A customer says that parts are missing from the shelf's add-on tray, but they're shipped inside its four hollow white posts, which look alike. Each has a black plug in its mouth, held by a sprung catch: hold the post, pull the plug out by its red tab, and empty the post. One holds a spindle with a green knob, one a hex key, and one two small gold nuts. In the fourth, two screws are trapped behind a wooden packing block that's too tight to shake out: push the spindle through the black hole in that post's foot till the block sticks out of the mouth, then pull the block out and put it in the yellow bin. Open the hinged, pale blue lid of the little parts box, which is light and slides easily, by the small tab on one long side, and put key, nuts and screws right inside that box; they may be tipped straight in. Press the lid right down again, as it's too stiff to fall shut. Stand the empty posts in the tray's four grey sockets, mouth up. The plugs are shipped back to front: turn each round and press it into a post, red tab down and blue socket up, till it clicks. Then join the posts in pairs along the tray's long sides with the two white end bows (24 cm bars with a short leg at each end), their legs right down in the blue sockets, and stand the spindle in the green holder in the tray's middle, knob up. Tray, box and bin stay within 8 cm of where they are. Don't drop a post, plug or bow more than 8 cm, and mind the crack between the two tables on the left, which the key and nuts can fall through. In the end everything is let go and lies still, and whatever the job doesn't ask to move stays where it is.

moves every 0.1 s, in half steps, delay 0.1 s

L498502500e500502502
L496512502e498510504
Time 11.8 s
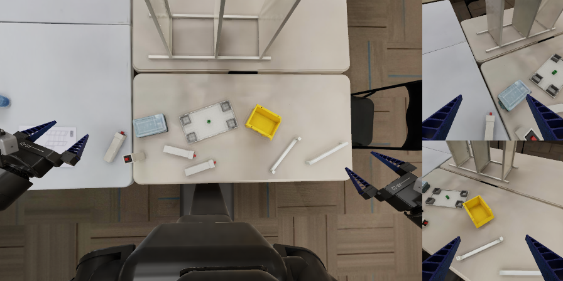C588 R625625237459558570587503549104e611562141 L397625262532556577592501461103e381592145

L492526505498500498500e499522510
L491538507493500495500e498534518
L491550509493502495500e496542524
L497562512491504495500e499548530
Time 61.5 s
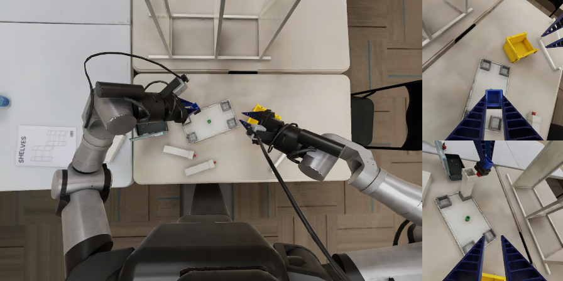C588 R532650276433560545523460588028e616569202 L489651285570568522549477416024e408621220

Re504510496 L476494500535528508490
Re504510496 L482496500523518506490
L492498499510510503490
hold
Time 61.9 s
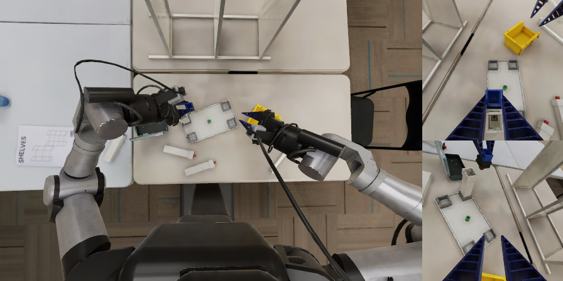C588 R532650275433560545523460589028e616569202 L485649285571566524533500405024e404621217

hold
hold
hold
hold
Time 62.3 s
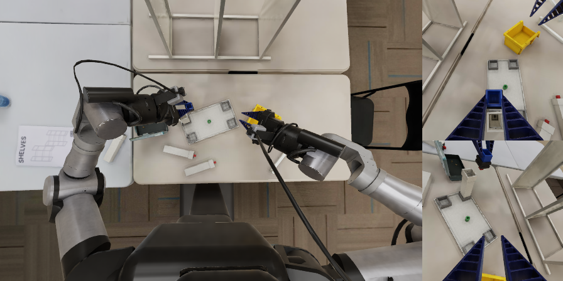C588 R532650276433559545523460588028e616570202 L485649285571566524533500405024e403621217

hold
hold
L483520492498498504490
L466538485497496506490
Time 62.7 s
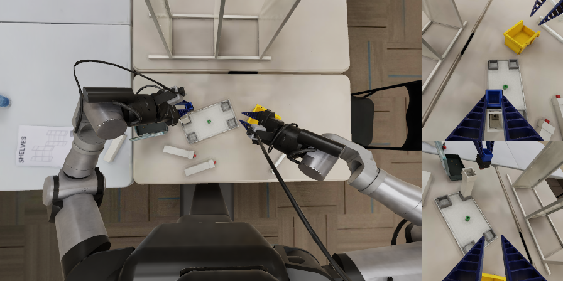C588 R532650276433559545523460588028e616570201 L484651284570567525533500406024e402621215

L458550480495496509490
L458550478495496511490
L470538485497498506490
L485528489
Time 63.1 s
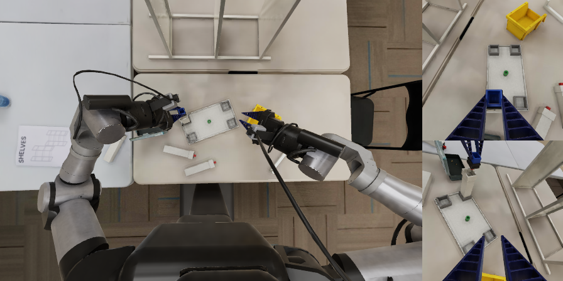C588 R532650276433560545523460588028e616570201 L476660281565572524535500406024e399622211

L494526497
L498530498
L502526498
L500522498
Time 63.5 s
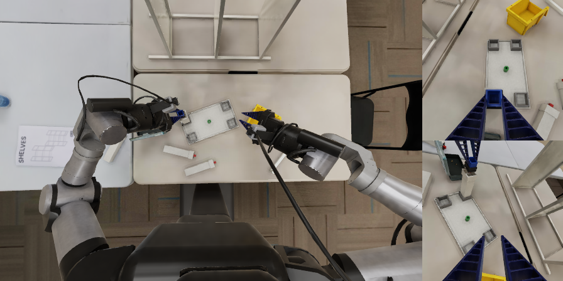C588 R532650276433560545523460588028e616570201 L475664280565572524535500406024e399624209

L500520500
L502520500
L502522498
L497528494
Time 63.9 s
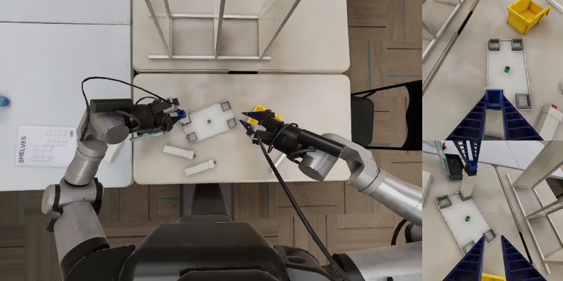C588 R532650276433560545523460588028e616570201 L475668281565572524535500406024e400625208

L500522498
L500522498
L498518496
L495514494
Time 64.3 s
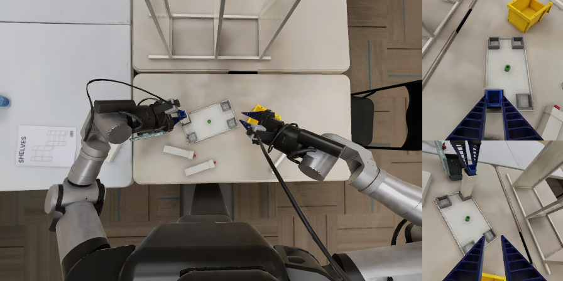C588 R532650276433560545523460588028e616570201 L475670281566571525535500406024e400626208

L495512494
L495512494
L495512494
L495512494
L495512494
L495512494
L495512494
L495512494
L495512494
L497512494
L497512494
L495512494498500502517
L495512494498500502517
L497508494498500502513
hold
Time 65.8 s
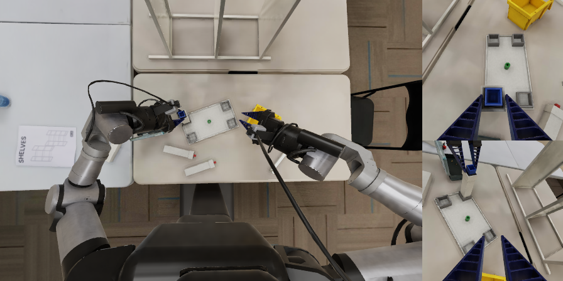C588 R532650276433560545523460588028e616570201 L475672281565572524535500406038e400626207

hold
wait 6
L500494502500500500495
L502486504500500500494
L502488504500500500462
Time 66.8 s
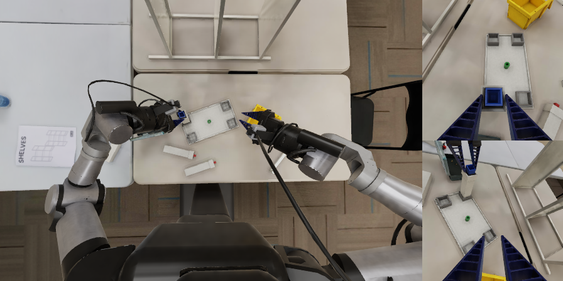C588 R532650276433560545523460588028e616570201 L474671280564573523535499406035e400626208

L505490506502500498465
L504494504502500498477
L504494504502500498477
L504494504502500498477
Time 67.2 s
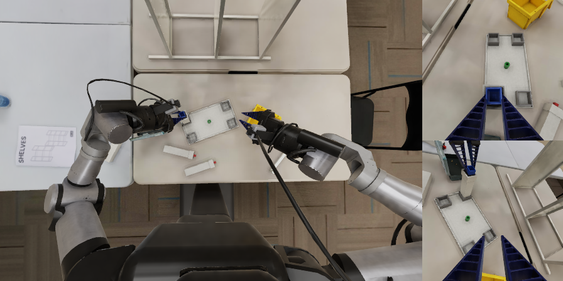C588 R532650276433560545523460588028e616570201 L475671280564573524535499406024e400626208

L502498502499500494490
L502502502499500492490
L498506502497498492490
L498506500497498492490
L498506498
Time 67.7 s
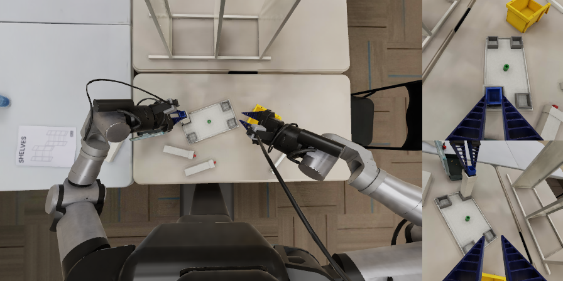C588 R532650276433560545523460588028e616570201 L475671281568570523535497406024e400627207

L498506498
L500506498
L500506498
L500506498
L500506498
L498506498
L498506498
L498506498
L498506498
L498506498
L498506498
L498506498
L498506498498500500517
L498506498498500500517
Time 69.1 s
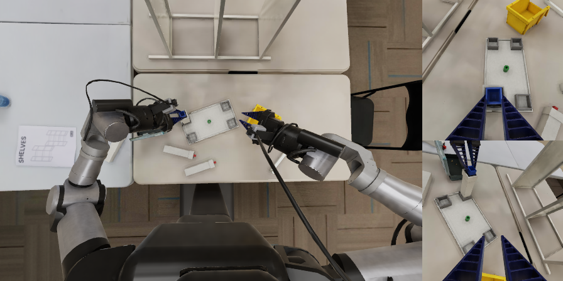C588 R532650276433560545523460588028e616570201 L475671281568569523535496406026e400627207

L500504498500500500513
hold
hold
hold
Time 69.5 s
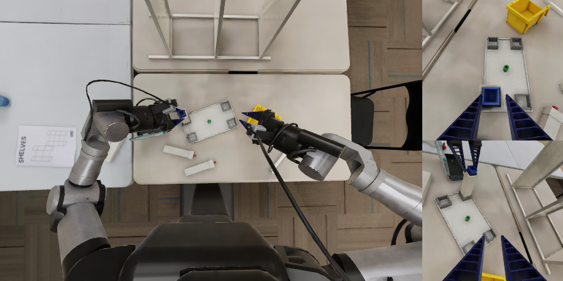C588 R532650276433560545523460588028e616570201 L475672281568569523535496406039e400627207

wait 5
L494480497
L489460495
L494452497500498502500
L502456496498498502500
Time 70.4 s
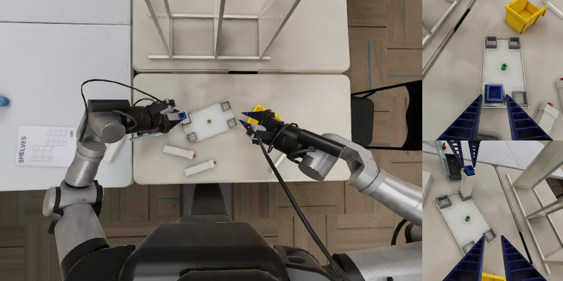C588 R532650276433560545523460588028e616570201 L473668279568570522536495407039e399626207

L512458485494494505521
L519460474491490507521
L532462455487492513510
L534464442484492518500
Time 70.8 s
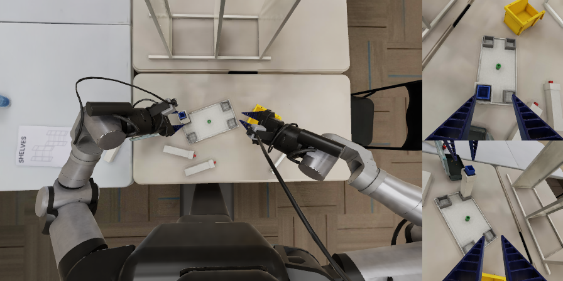C588 R532650276433560545523460588028e616570201 L475662274562576520543489410058e398622209

L534488438492498517500
L528516437496504517500
L528548421496508521500
L531564412498512524500
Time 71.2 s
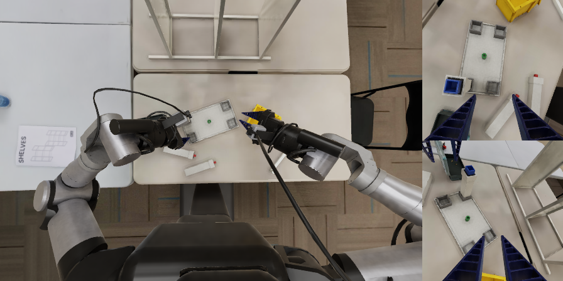C588 R532650276433560545523460588028e616570201 L480664260550585515547488412059e400621212

L532574400496514524500
L532576398497514526500
L532578396495514527500
L532576398496516524500
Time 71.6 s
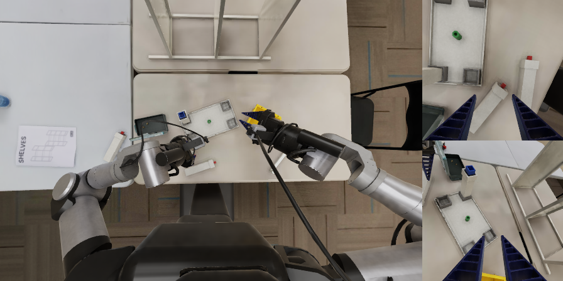C588 R532650276433560545523460588028e616570201 L486680240532594510542495409059e407628213

L528572405496514524500e558522518
L527568409496512524500e563518524
L518550440498510518500
L512534459497508510500
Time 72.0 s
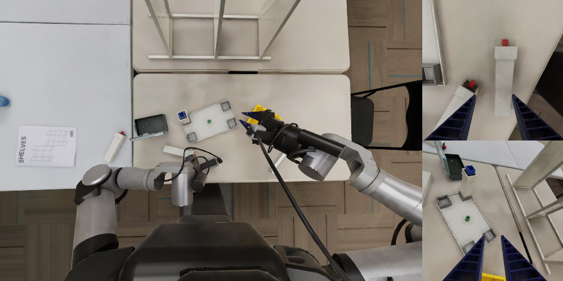C588 R532650276433560545523460588028e616570201 L491697219514599504534499406059e419634216

L507516485
L504502496e506490516
Le502486516
L501498506
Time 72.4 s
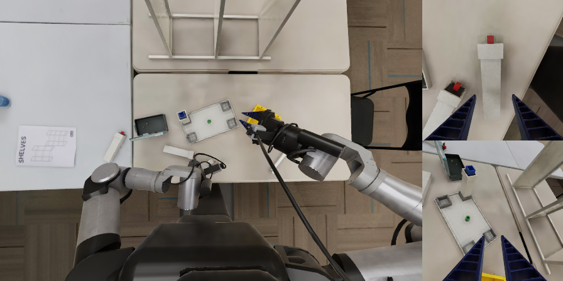C588 R532650276433560545523460588028e616570201 L492699217512599504533500405059e422635216

L502498504
L500498504
L500498504
hold
hold
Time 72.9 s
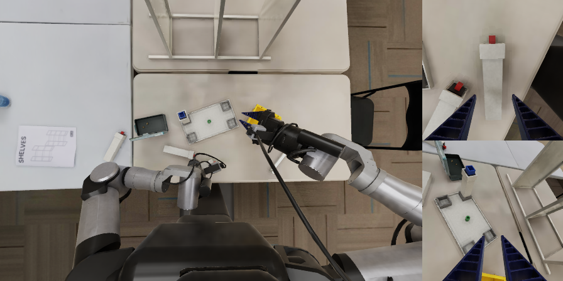C588 R532650276433560545523460588028e616570201 L492699217512599504532500405059e422634217

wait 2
L502518502
L504536504
L502548500
L504548498e508500503
L502540496e507498505
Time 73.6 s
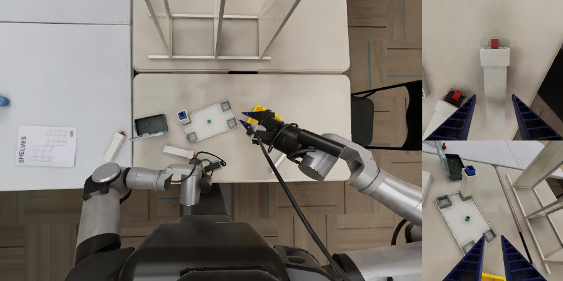C588 R532650276433560545523460588028e616570201 L493706218513599504533500405059e423635216

L498534500
L500520500500500502460
L500508496500500502460
L500502496500500502460
